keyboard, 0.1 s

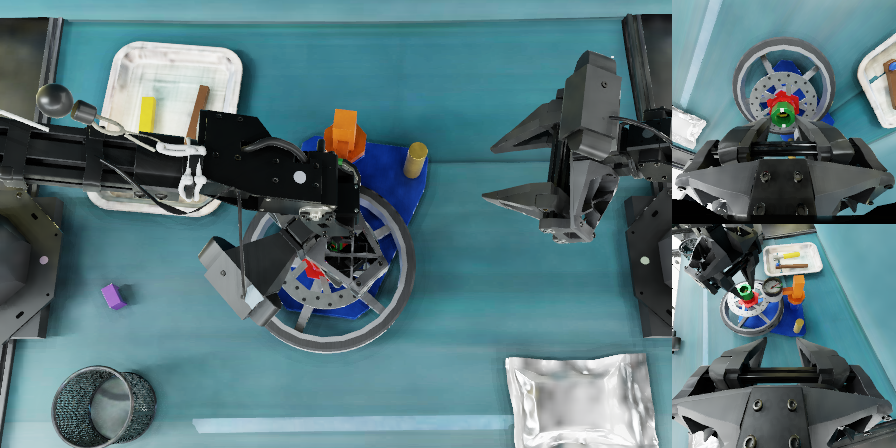R 170 595 232, -73 67 16, 22 0 98, 51. L -15 659 164, 0 100 0, -68 0 74, 39. Camera 775, -1 96 28, 100 1 0

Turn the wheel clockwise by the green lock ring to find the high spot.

-
